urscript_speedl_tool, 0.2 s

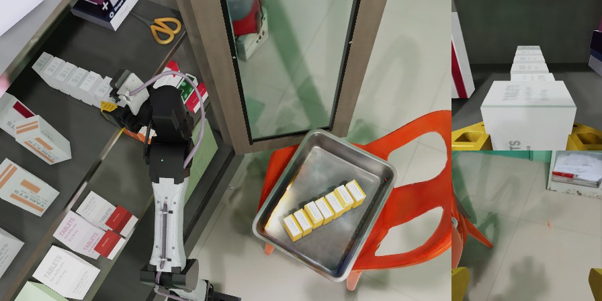R 554 970 155, 18 55 82, 98 -1 -22, 94. L -337 749 452, -87 3 49, 49 1 87, 40. Camera 1289, -11 92 38, 99 12 0

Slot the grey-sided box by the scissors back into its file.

speedl(in_tool([0.000, 0.000, 0.000, 0.00, 0.00, 0.00]), a=5) # right
rq_move(0) # right
speedl(in_tool([-0.002, 0.003, 0.005, -0.02, 0.00, 0.01]), a=5) # left
rq_move(181) # left
